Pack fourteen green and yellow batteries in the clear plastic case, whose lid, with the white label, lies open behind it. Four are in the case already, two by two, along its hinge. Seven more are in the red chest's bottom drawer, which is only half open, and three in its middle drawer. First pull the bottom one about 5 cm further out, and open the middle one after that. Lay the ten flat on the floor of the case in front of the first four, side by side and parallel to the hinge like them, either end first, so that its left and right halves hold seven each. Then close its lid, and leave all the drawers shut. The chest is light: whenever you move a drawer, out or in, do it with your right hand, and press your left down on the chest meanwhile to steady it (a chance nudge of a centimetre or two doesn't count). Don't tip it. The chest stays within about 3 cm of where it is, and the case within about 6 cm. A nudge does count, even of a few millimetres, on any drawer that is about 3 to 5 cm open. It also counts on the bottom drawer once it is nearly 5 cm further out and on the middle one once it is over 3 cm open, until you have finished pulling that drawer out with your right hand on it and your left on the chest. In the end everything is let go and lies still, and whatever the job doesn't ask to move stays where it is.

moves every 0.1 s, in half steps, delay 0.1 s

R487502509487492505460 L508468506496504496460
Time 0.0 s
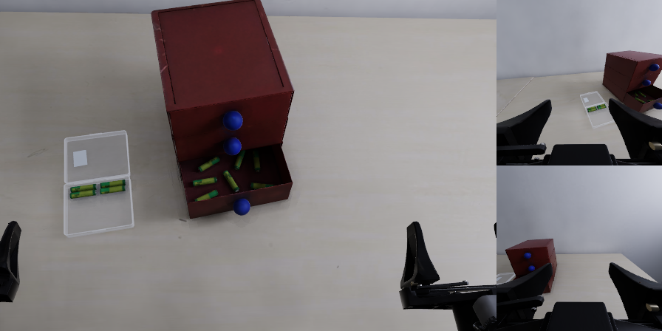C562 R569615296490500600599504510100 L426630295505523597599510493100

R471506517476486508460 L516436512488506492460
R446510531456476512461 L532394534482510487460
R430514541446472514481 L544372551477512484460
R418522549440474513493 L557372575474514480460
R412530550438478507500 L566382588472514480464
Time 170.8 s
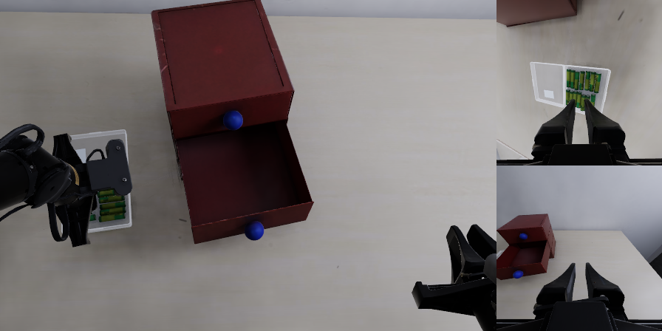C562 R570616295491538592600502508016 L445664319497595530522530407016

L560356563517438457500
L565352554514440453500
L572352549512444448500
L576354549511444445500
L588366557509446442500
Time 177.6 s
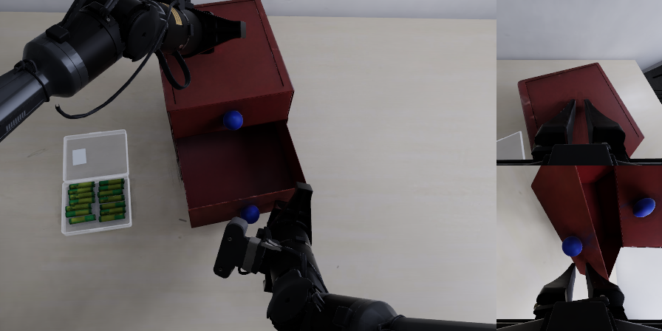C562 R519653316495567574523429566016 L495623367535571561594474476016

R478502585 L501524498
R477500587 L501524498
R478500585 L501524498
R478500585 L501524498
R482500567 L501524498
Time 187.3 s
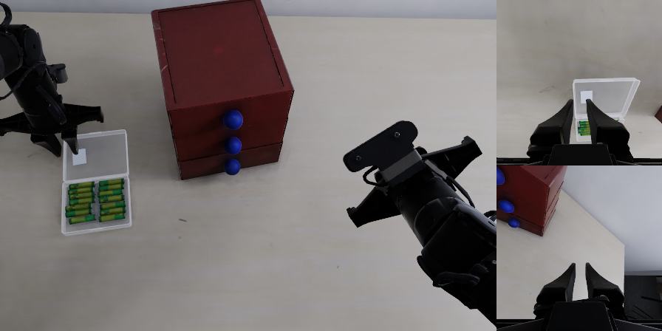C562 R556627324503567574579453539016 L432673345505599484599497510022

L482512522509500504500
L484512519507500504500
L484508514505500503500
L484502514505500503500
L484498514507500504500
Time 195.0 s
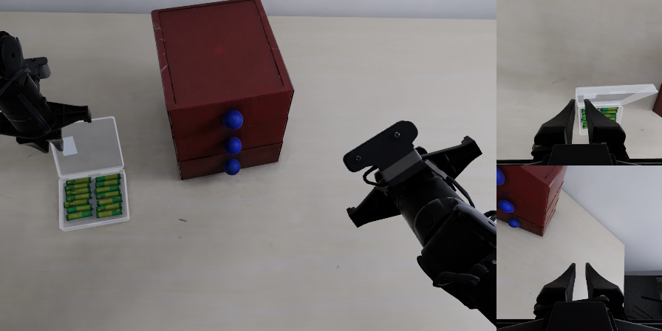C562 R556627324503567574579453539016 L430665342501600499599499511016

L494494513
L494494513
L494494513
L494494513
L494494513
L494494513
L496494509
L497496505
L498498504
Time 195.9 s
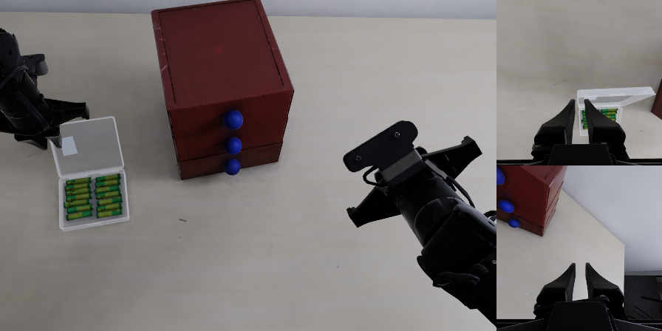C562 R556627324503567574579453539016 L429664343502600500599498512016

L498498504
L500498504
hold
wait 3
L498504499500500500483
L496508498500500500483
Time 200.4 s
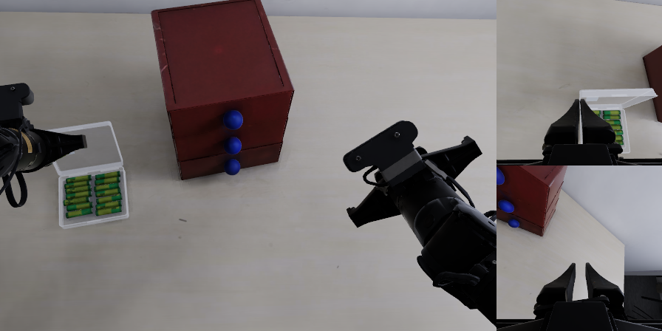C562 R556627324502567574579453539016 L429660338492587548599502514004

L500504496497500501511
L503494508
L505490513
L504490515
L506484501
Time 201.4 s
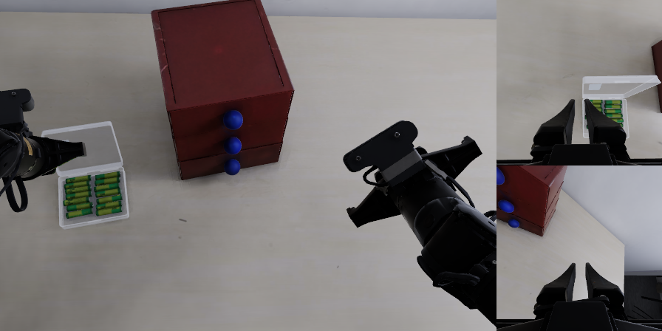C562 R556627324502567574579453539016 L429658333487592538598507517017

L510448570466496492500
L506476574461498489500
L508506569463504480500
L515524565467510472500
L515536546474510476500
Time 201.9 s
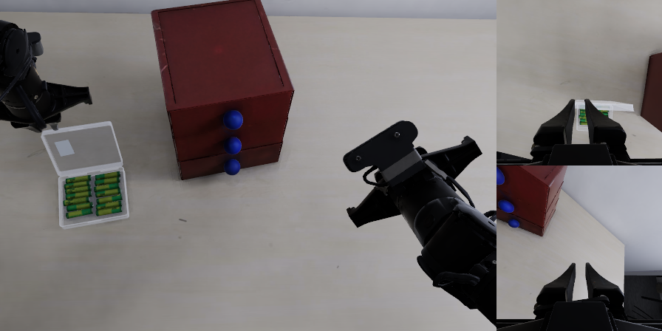C562 R556627324502567574579453539016 L431653346492599512598506517017

L516538530480508481500
L511530514487504489500
L506522510492502494500
L504504500497502496500
L507492490499502497500
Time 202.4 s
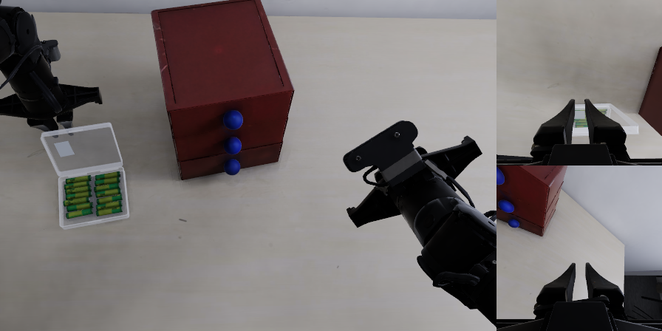C562 R556627324502567574579453539016 L434662348501600496599499514017

L511480483
L514470480
L520460478508500497500
L524458474511500496500
L528462467513500497500
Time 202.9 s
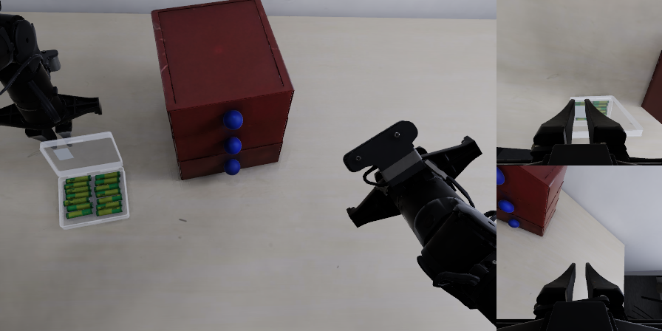C562 R556627324502567574579453539016 L435660341501600493599500513017

L531468464514500498500
L534478463518500500500
L533486465519500498500
L526496466521500499500
L520502468520500501500
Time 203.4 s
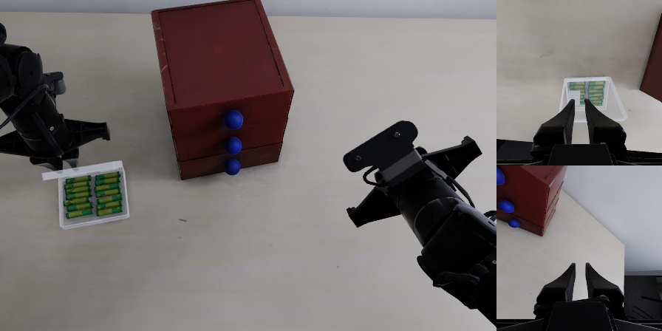C562 R556627324502567574579453539016 L440658329501600497599500513017

L516512472518500500500
L515520478518500500500
L514528485516500499500
L513532491514500498500
L512530499513502497500
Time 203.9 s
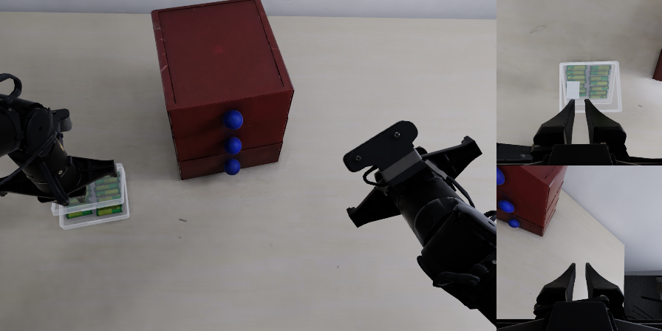C562 R556627324502567574579453539016 L443665318499600501599500514017

L512528508513502497500
L511522514510502498500
L510522516510502498500
L507512517507502499500
L506506519507502499500
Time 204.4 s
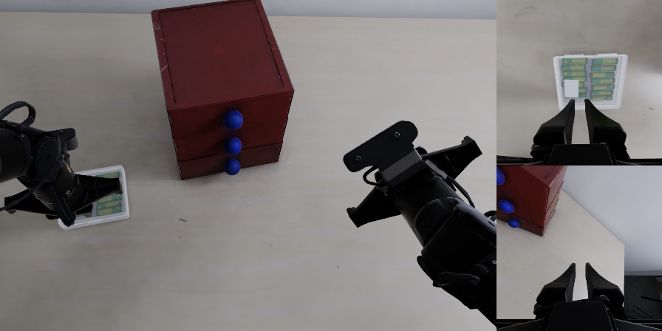C562 R556627324502567574579453539016 L444672315500600504599500514018

L506508519507502499500
L505516521507502499500
L505514521507502499500
L505514521507502499500
L505514521507502499500
L505512521507502499500
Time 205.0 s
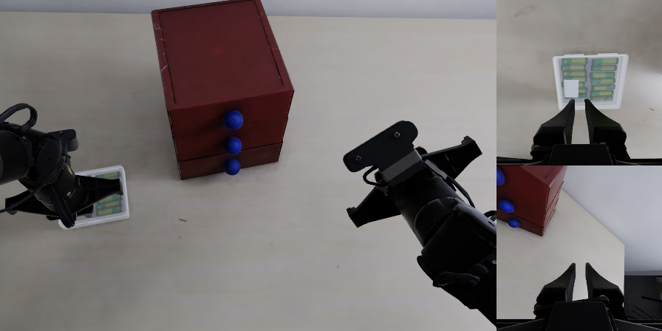C562 R556627324502567574579453539016 L444672315500600504599500514018

L505512521507502499500
L505514521507502499500
L505514521507502499500
L505512521505502498500
L505512521505502498500
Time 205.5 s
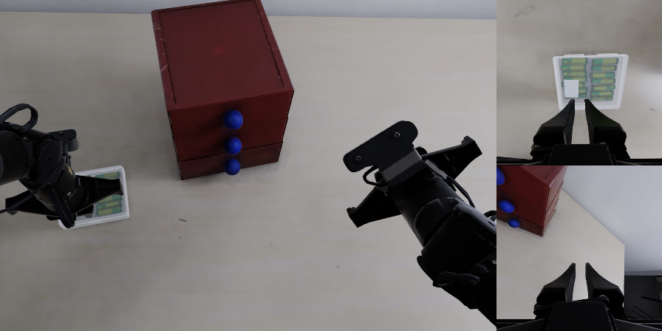C562 R556627324502567574579453539016 L444672315499600504599500514018

L505514521505502498500
L505514521507502499500
L505512521507502499500
L505512521505502498500
L505492521506502496522
L505470521505502498522
L501438516505502498511
L500404518508502497500
L492370516525506495500
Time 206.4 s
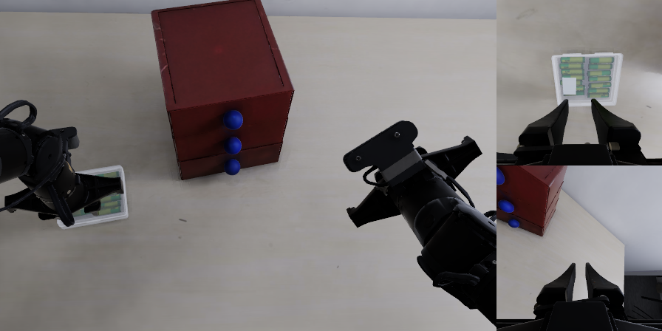C562 R556627324502567574579453539016 L444668315499600504599500514039

L480354513540510491500
L469356500554512491500
L462366488562514493500
L469398487555514496500
L478424496550512498500
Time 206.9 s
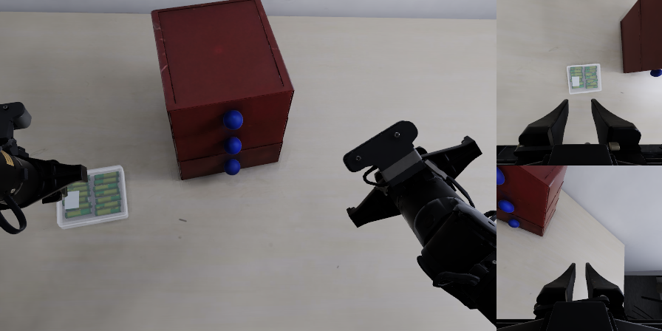C562 R556627324502567574579453539016 L439643312506595530599492506039

L487444505536508500500
L489454508522504500500
L493462514515502501500
L495470515511502501500
L497474514509502500500
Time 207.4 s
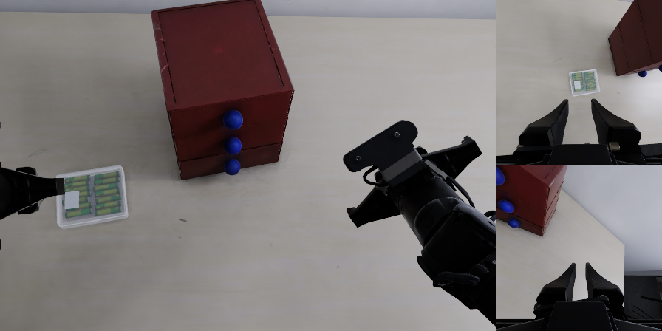C562 R556627324502567574579453539016 L437637309508590543600491501039

L498474517512500499500
L498474517512500499500
L498474517512500499500
L501474516510500498500
L500474518510500498500
L500474518510500498500
L498474517512500499500
L500474518512500499500
L500474518510500498500
L501476516510502498500
L501474516510502498500
L501476516510500498500
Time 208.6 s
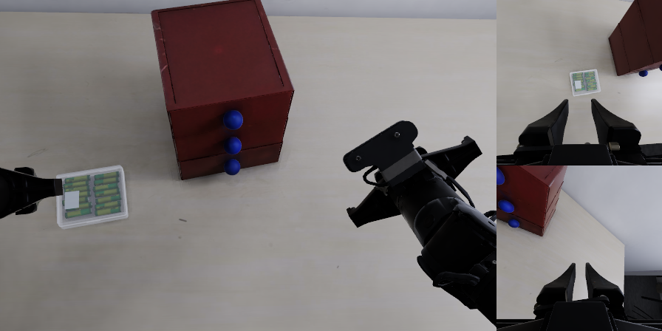C562 R556627324502567574579453539016 L436637309507590543600492501039

L501474516510500498500
L501476516510500498500
L501476516510500498500
L501476516510500498500
L501476516510500498500
L501474516510500498500
L501476516510500498500
L501476516510500498500
L501476516510500498500
L501476516510500498500
L501476516510500498500
L501476516510500498500
L503482513507500499500
L503488508
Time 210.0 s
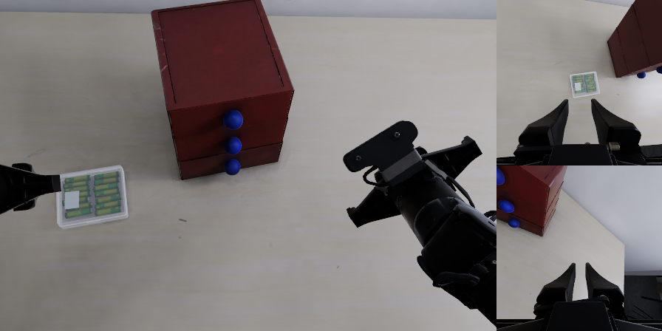C562 R556627324502567574579453539016 L436635310507589545600491500039

L502492505
L500494504
L500494504
L502494505
L502494505
L502494505
L502494505
L500496504
L501496503
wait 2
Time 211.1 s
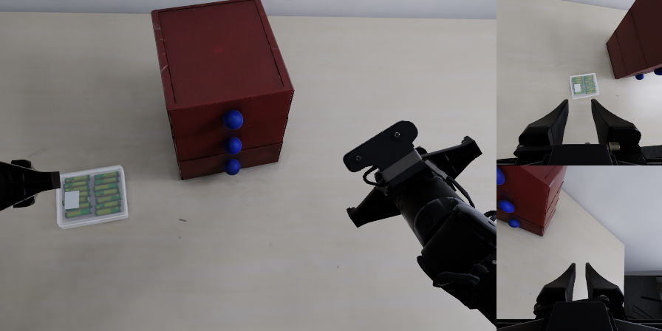C562 R556627324502567574579453539016 L436634311508588546600491500039

hold
hold
hold
hold
hold
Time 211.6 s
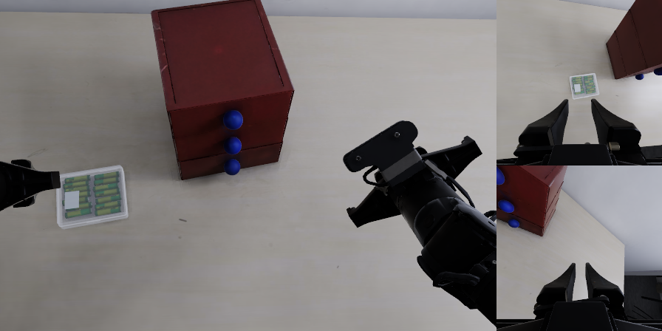C562 R556627324502567574579453539016 L436634311508588546600491500039

hold
hold
hold
hold
hold
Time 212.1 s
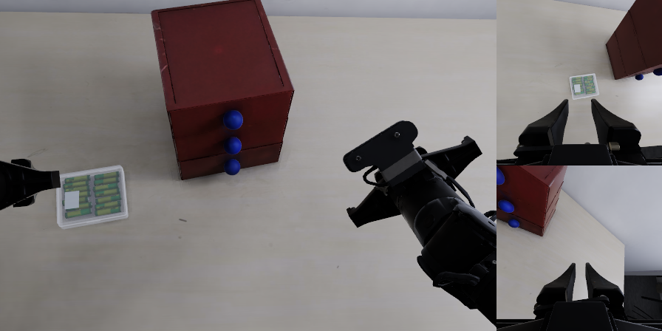C562 R556627324502567574579453539016 L436634311508588547600491500039

hold
hold
hold
hold
hold
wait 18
done
